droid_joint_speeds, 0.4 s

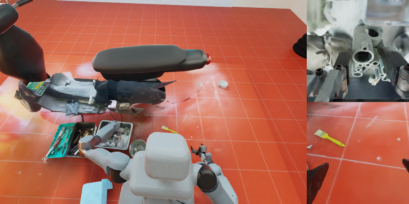R joints -120 49 42 113 33 -2 -8, 303 -334 233, 78 22 -58, 27 -96 0, 101. L joints 25 -34 49 -68 21 26 53, 377 522 66, -1 34 -94, -100 -4 0, 37. Camera -81 41 1512, 54 4 -84, 7 -100 1

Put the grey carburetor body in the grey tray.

[0.00, 0.00, 0.00, 0.00, 0.00, 0.00, 0.00, 0.00, 0.09, -0.06, -0.12, 0.06, 0.09, 0.00, 0.02, 1.00]
